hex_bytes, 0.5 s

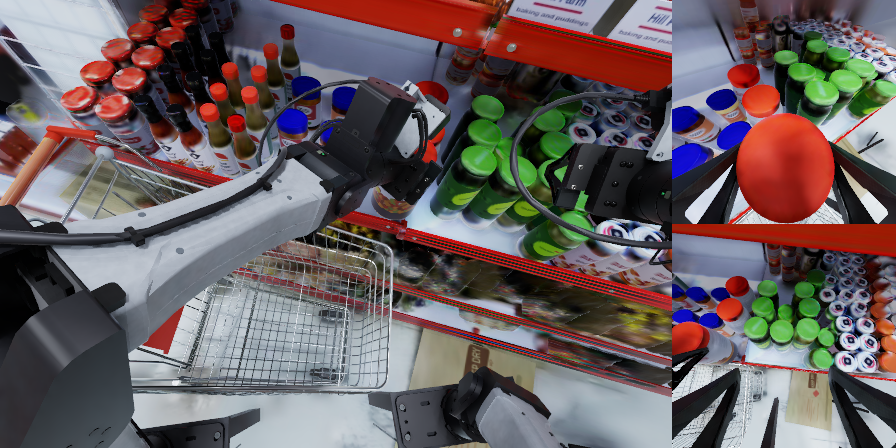R 329 294 228, 11 70 70, 99 -2 -15, 93. L 144 392 331, 62 53 58, 68 0 -73, 82. Camera 583, 5 88 46, 100 -6 0

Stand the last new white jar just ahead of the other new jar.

8078008027FD80780C0CC71D890A3580D88280894B
